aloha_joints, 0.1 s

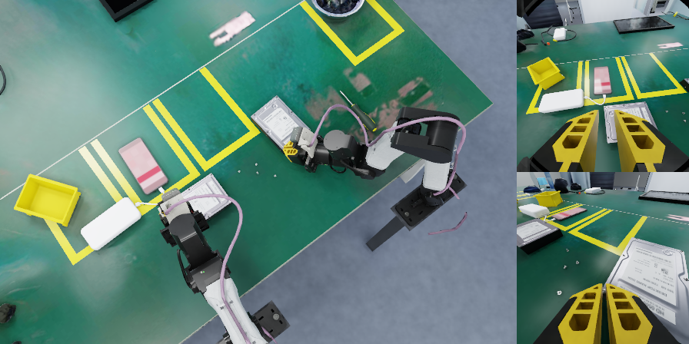R joints 35 106 25 57 0 0, 333 -73 37, 74 53 -41, 58 -81 0, 4. L joints -6 62 37 -7 0 0, 345 273 174, 85 -9 -52, -11 -99 0, 20. Camera -20 297 1413, 24 -18 -95, -60 -80 0
[-0.107, 1.079, 0.651, -0.120, -0.004, 0.007, 0.22, 0.619, 1.847, 0.436, 0.990, 0.000, -0.001, 0.04]

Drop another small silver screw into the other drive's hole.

[-0.107, 1.079, 0.651, -0.120, -0.004, 0.007, 0.22, 0.620, 1.907, 0.438, 1.082, -0.008, -0.002, 0.00]
